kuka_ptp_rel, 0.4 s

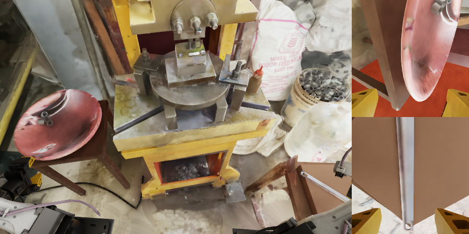R joints -60 146 90 -35 0 -114, 214 -641 565, 0 1 -100, 81 -59 -1, 49. L joints 77 123 33 23 56 -30, 197 529 647, 85 4 -52, 52 6 85, 66. Camera -34 -43 1351, 56 8 -82, 7 -100 -4

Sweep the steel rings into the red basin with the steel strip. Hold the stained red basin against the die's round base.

R: GRIP(50.1)
L: PTP_REL {A1 -0.07, A2 0.07, A3 0.11, A4 0.03, A5 -0.05, A6 -0.10}
L: GRIP(65.8)
